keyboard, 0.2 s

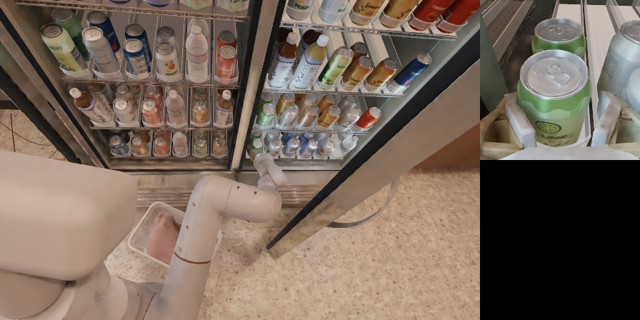R 213 1021 706, -14 38 92, 99 0 16, 79. Camera 1650, 11 85 52, 99 -12 0

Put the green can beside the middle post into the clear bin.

> a1 f1 w4
